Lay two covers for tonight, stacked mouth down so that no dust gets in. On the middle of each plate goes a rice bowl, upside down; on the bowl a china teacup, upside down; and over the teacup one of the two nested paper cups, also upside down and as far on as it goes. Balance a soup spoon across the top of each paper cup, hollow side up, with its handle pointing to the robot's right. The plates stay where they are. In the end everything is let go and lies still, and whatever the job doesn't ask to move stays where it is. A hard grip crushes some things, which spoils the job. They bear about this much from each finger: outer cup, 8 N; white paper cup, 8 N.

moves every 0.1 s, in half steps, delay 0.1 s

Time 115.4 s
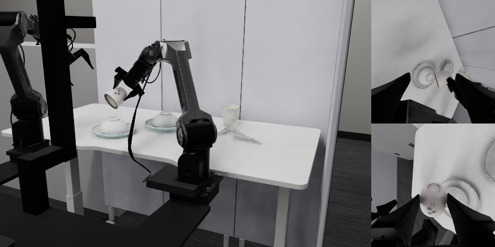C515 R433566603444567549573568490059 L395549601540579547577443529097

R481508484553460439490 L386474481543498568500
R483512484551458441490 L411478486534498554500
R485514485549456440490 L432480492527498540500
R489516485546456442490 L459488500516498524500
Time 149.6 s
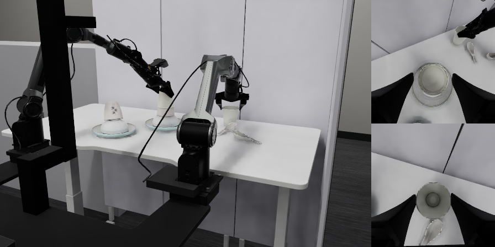C515 R550586625507576565600499490076 L480570616555571544561502420083

R490444510507504507500 L477472483
R481410523513508515500 L463464472
R457374540527514528500 L451452468493494496500
R437350550537516540500 L447444469487486493500
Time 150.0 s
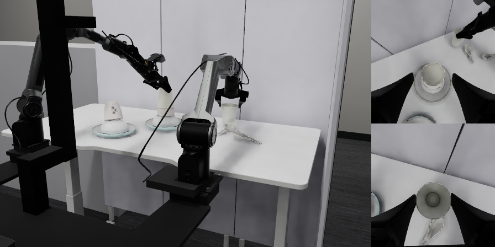C515 R548581625504576564599504489076 L476564614556570544561502420083

R405356554536516554500 L449440478475472481500
R386372550530514561500 L450442486463460472500
R365400540521510566500 L446446493454452464500
R350420533515506568500 L440448496451448461500
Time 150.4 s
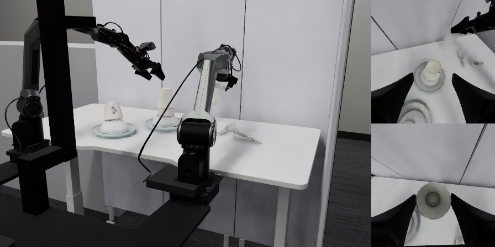C515 R533561633490564576593534483076 L470552610558568545570486430083

R343438521506502571500 L432450492449446461500
R340444513500500569500 L427454487447446461500
R341450498492498568500 L418460479447446461491
R343452489488496567500 L413466474445446458491
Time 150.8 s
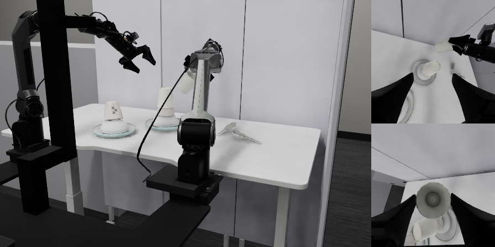C515 R506553636468556576573566483076 L459541609560566545580455461082

R346454475482496568500 L409476465447448459495
R348448463478496569500 L408484459447448459500
R351452448468496569500 L410498451447448459500
R356456436460494567500 L410508449447448459500
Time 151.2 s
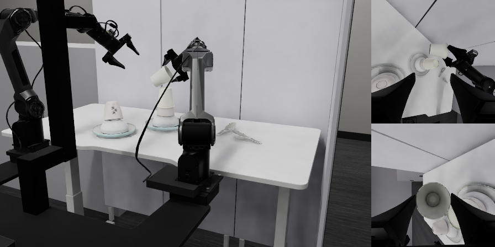C515 R479548631447550569546585474076 L445534603562564546572431500075

R365468420450494565500 L420520453447448459500
R372478409445494562500 L429526459448448457500
R388490400439496557500 L443528470448448455500
R401496394439496551500 L451526478450448455500
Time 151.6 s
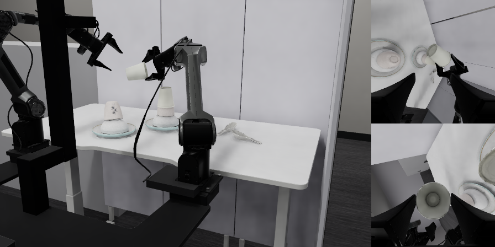C515 R456546617428545552517585450076 L432534596563562547548421539075

R430498414449496539500 L460522486452450456500
R452496435461498529500 L465518493456452456500
R476492467480500516500 L474514497466462465500
R490488488492502509500 L482512500475470474500
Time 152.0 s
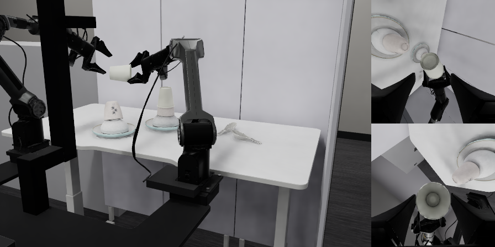C515 R444547603418543538503569428076 L425536593564559549516427566075

R498486500 L491508502485482485500
R502486502 L495508503491490492500
R502488502 L497508504495494497500
R502488502 L498510502
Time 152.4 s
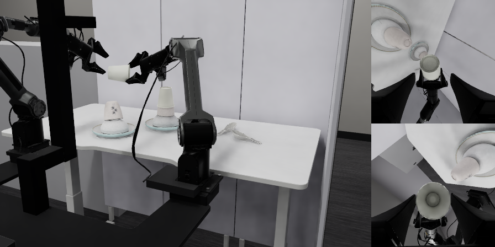C515 R443547602418542537502568427076 L424536593564557551504431573075

R502490502 L498510502
R502494502 L497510504
R501496504 L498508502
R501498504 L500506502
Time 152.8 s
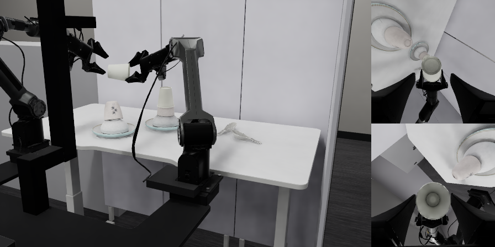C515 R443546602417542538501568426076 L424536593564557551502432573075

R502498502 L500504502
hold
hold
L505508505
L511514508500502498500
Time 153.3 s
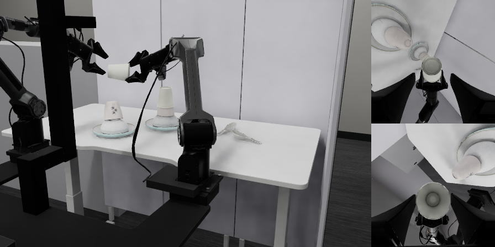C515 R443546602417542538500568426076 L423537593564557551502432573075

L520522514
L525526517498502498500
L527526518
L522518511
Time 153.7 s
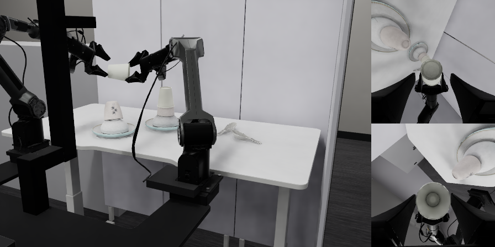C515 R443546602417542538500568426076 L426540596564557552501432574075

L519514508
L517510507
L517512507
L517512507
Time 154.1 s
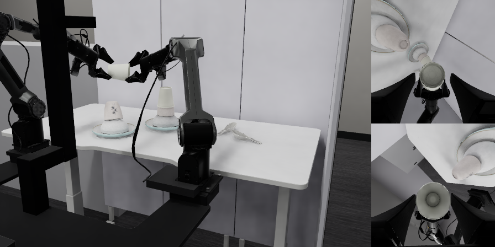C515 R443546602417542538500568426076 L428542598564557551500433574075

L517512507
L515510505
L513510505
L510506502
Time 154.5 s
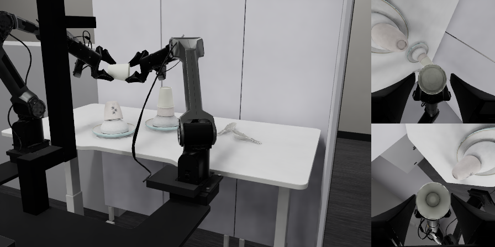C515 R443546602417542538500568426076 L430544599564557551500433574075

L508504500
L506504499
L504502499
L504502499
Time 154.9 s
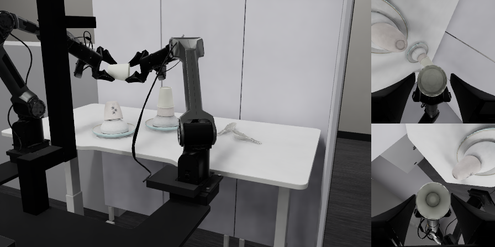C515 R443546602417542538500568426076 L430544599564557551500433574075

L504502499
L504502499
L504500499
L502500498500502498481
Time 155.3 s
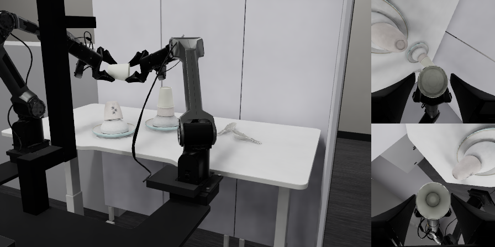C515 R443546602417542538500568426076 L431545599564557551501433574075

L502500498500502498481
L500500500500502500490
hold
hold
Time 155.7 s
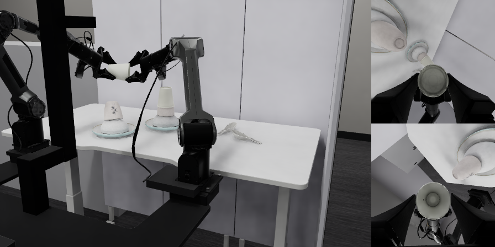C515 R443546602417541538500568427076 L431544599565556551501432574058

hold
hold
hold
hold
hold
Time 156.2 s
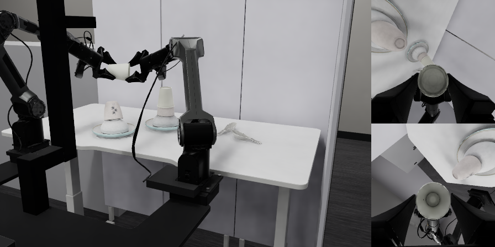C515 R443546602417541538500568427076 L431544599565556550501433574058

R500500500500500500522
R500500500500500500522
R500500500500500500512
hold
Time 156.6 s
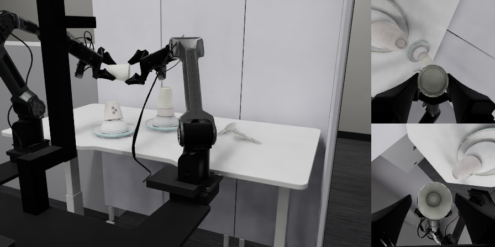C515 R443546602417541538500568427097 L431545599566557549502433575058

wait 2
R507498497
R511494496
R531486486 L500500500511506508500
R551482478 L500502498517514516500
R575496474506496491500 L499508494531528531500
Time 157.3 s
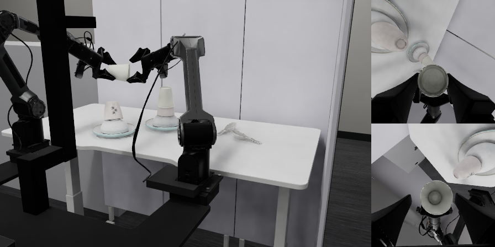C515 R446543601418541539500569427097 L431545599565557550504432573058

R586510477514492482500 L502512490541540541500
R598544487528486465500 L502514488547548548500
R607576495538480453500 L503516486549550551500
R613596498544472442500 L501518486547552552500
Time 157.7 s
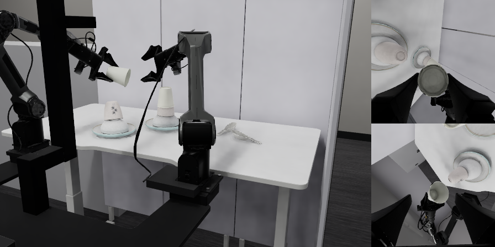C515 R461544599421545541509576436097 L431547598562560550533422553058

R615604499547466438500 L500520488547554552500
R615606495545462438460 L500518488546554554500
R617610489543458437460 L502516490547554552500
R622606482541456439465 L500514492547556552500
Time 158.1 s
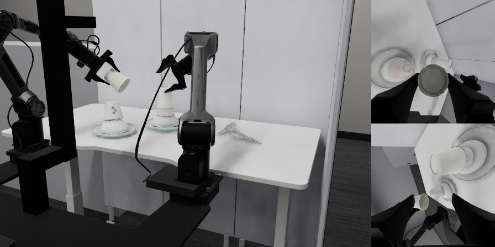C515 R480556600430557543544582464073 L430551596558565549565427519058

R627600479541454439484 L499512494547556550500
R633592476539454439494 L500510492547556550500
R638586473537452436500 L499510494547556550500
R641580467535450438500 L499512494547556552500
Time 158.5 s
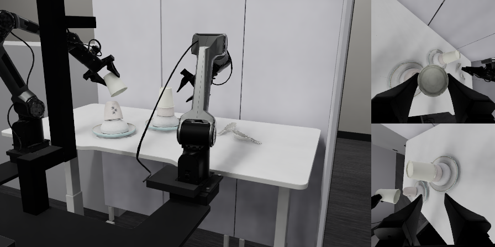C515 R500569597440568543574567498048 L428553595554568549583448480058

R642574463533450437500 L497510495545558552500
R640570455531448439500 L497510495543556550500
R635566450527446438500 L498508498541554547500
R630566443522442439500 L500504498531542537500
